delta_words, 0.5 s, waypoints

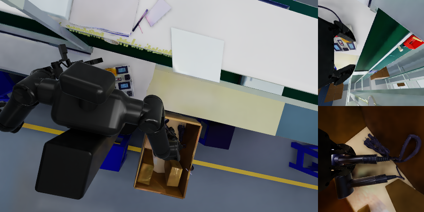R 195 1503 -359, 6 100 2, -76 6 -64, 34. L -279 1168 165, 75 57 33, 61 -79 -1, 90. Camera 1401, 7 99 -10, 100 -8 0

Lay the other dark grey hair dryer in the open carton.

R down 10 away 1 tipaway 0 close 34 L right 0 tipaway 0 open 1
